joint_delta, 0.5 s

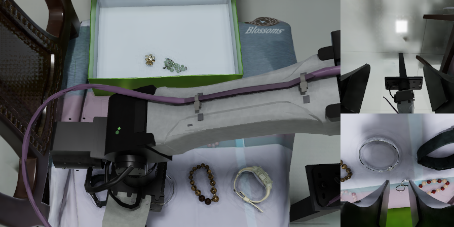R joints 86 119 91 -60 -7 -84, 43 -3 38, -11 4 -99, 16 99 2, 30. L joints 10 86 110 -87 6 9, 277 440 300, 45 -2 -89, 0 -100 2, 87. Camera -115 -40 698, 36 -2 -93, -5 -100 0

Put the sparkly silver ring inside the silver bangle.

R483579597472569571501
